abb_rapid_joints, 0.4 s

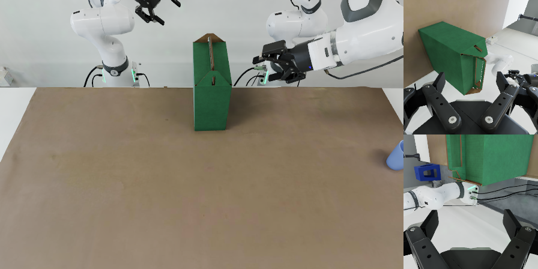R joints 8 -72 13 -155 58 96 14, 162 -107 354, -2 74 -68, 1 -68 -74, 87. L joints -1 -5 -7 -106 -48 82 4, 441 164 352, -33 -71 -62, 1 -67 75, 86. Camera 1045 -31 878, -58 3 -81, 2 100 2
T_ROB_R: MoveAbsJ [8.1,-71.9,13.1,-155.1,58.5,95.9,14.1], vmax, fine, tool0;
T_ROB_R: g_MoveTo 87.3;
T_ROB_L: MoveAbsJ [-1.3,-5.0,-7.2,-106.5,-48.3,81.7,4.3], vmax, fine, tool0;
T_ROB_L: g_MoveTo 86.1;

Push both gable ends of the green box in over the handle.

T_ROB_R: MoveAbsJ [8.4,-71.1,12.9,-154.7,58.5,96.3,13.8], vmax, fine, tool0;
T_ROB_R: g_MoveTo 86.9;
T_ROB_L: MoveAbsJ [-1.3,-5.5,-7.2,-107.3,-48.4,82.0,4.5], vmax, fine, tool0;
T_ROB_L: g_MoveTo 86.7;
